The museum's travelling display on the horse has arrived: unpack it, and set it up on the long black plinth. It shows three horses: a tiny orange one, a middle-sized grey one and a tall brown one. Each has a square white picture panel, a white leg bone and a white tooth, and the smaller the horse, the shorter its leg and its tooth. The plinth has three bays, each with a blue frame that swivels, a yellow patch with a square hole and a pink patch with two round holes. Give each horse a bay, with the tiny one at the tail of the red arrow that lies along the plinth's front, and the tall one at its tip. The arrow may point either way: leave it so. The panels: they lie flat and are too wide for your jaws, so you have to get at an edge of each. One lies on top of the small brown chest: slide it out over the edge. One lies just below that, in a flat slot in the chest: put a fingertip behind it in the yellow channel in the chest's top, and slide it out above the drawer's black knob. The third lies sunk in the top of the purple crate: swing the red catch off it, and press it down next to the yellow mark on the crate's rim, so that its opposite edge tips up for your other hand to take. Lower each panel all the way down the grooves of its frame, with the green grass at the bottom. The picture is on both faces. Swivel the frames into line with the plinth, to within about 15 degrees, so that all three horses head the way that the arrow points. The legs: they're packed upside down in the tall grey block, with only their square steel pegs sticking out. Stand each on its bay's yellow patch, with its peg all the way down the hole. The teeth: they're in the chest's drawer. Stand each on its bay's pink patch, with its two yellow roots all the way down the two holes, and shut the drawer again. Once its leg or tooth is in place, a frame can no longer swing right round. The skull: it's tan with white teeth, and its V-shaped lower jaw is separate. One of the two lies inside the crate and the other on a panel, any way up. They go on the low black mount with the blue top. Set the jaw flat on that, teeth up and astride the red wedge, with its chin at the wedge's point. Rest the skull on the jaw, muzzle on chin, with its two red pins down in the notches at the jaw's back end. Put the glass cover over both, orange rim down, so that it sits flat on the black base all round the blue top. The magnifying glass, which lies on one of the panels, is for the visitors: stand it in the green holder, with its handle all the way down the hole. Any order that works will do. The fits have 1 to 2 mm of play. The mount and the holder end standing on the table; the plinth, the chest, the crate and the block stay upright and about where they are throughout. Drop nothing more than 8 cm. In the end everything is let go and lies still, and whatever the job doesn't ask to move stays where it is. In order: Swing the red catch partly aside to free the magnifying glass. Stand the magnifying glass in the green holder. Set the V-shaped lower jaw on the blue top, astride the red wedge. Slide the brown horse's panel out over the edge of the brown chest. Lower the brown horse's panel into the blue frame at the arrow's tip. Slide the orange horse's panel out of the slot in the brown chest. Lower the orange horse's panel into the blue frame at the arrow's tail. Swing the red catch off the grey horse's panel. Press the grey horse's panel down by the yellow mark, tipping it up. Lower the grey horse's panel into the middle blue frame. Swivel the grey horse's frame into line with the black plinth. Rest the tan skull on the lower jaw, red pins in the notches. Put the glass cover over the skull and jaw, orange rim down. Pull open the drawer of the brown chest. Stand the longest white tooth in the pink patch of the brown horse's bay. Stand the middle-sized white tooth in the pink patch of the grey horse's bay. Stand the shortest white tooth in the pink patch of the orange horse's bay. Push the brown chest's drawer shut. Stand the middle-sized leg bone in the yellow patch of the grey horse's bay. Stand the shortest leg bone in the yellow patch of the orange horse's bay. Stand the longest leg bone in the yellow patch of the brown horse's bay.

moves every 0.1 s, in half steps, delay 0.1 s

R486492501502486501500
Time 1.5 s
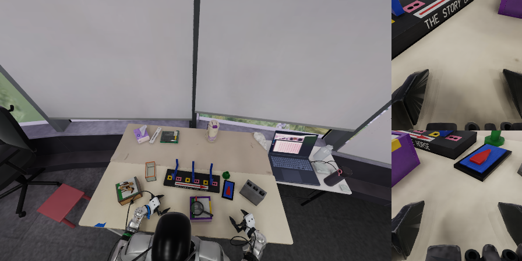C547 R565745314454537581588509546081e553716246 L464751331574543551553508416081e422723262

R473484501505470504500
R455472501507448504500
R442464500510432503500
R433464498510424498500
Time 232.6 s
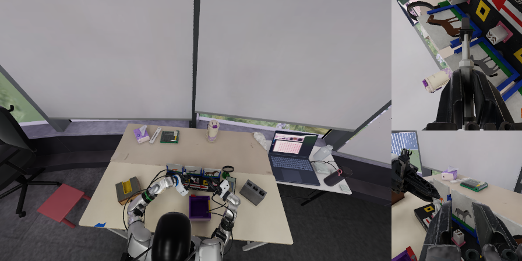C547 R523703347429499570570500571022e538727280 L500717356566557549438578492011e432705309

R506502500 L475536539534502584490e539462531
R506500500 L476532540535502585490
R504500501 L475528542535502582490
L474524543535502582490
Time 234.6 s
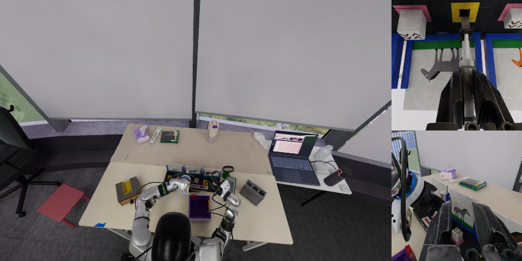C547 R524704347430499571571501570022e538727280 L494730366510570570401500513011e447696317

L501504498
L500508497
L500514497
L501518496
L500522497
L500524497
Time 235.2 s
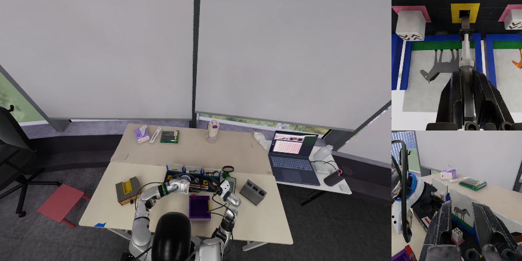C547 R524704347430499571571501570022e538727280 L494731366510570571401500513011e447696317

L500520497
L501516496
L501516496
L500516494
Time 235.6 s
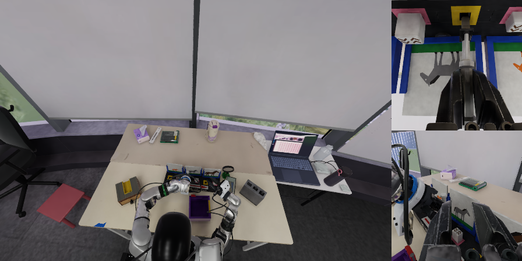C547 R524704347430499571571501570022e538727280 L494732367510569572401500513011e447697317

L500516494
L500516494
L500514494
L500514494
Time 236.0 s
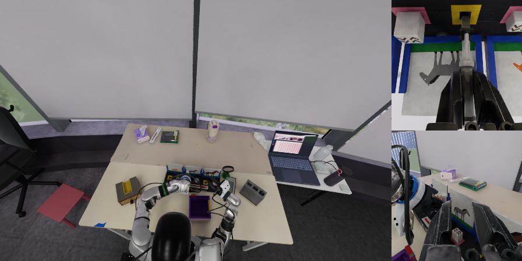C547 R524703347430499571571501570022e538727280 L494732367510569572401500513011e447697317

L501514493
L501514493
L500514494
L500514494
L501514493
L500514494
L500504494
L498496499497500500491
L498492496
L498484493
L500484494
L503488497
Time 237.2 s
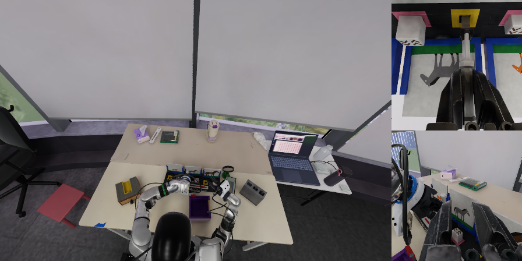C547 R524703347430499571571501570022e538727280 L494732366510570571401500514010e447697317

L502490501
L502490501
L502490501
L500490503
L500494500
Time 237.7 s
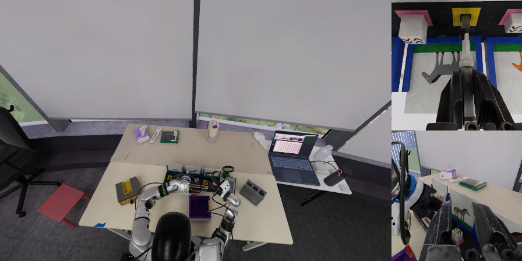C547 R524703347430499571571501570022e538727280 L494731366510570571401500514010e447696317

hold
hold
hold
hold
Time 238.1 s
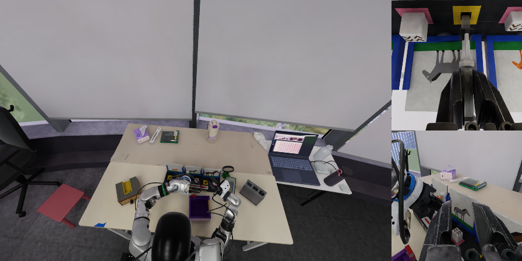C547 R524703347430499571571501570022e538727280 L494731366510570571401501514011e447696317

L499500502506500500491
L499502502511500499491
L497502503508498499491
L499504502
L497506500
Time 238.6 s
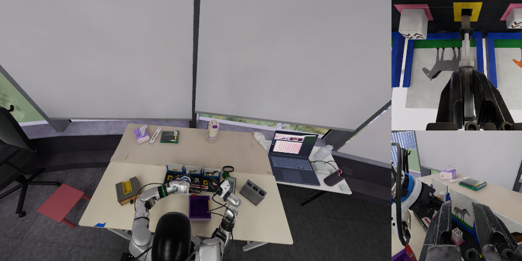C547 R524703347430499571571501570022e538727280 L494730366511567573401501513011e446697317

L498506499
L500504500
L501504498
L501504498
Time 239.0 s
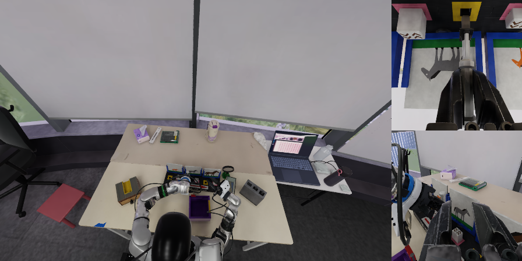C547 R524703347430499571571501570022e538727280 L494730366510567574401501513011e446697317

hold
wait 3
L498506499
L498512499
L500516500
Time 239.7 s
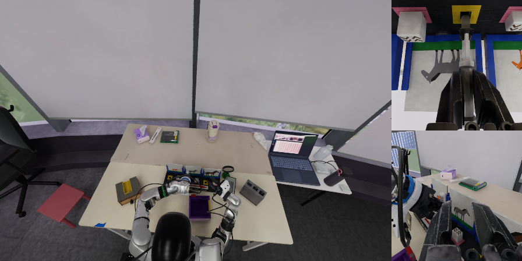C547 R524703347430499571571501570022e538727280 L494732366510567573401500513011e446698316

L502518501
L499512502
L499506502
hold
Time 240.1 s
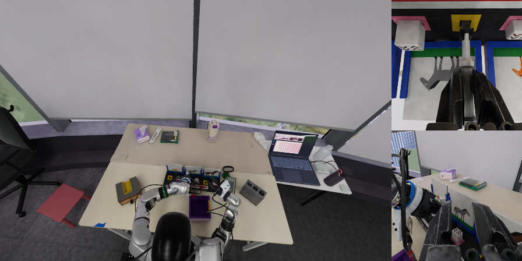C547 R524703347430499571571501570022e538727280 L494734366510567574401501513011e446699316

hold
hold
hold
R520504496497514500500 L500510500
R541508492494526500500 L499518502
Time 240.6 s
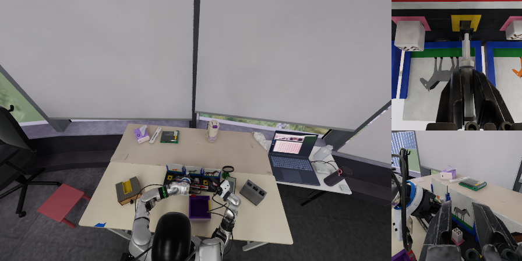C547 R524704347430500572572501570022e538727279 L494734366510567574401501513011e446699316

R571514487492546501500 L499520502
R591516486489558501500 L500518503
R604518483489566501505 L500512500
R609520483487570500505 L500512500
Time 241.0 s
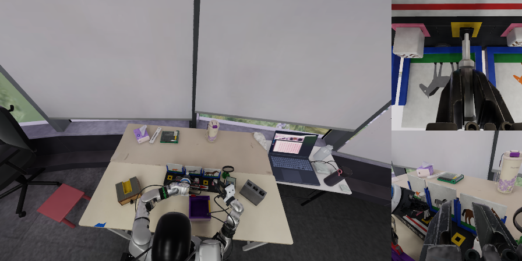C547 R536706345452504588588504548023e537729275 L494736366510567574401501513011e447700316

R611522481486570501507 L500510497502502501532
R610524478484570500505 L500512497502502501532
R612526477484570500507 L501496477497502500523
R610526476484570500505 L498482462
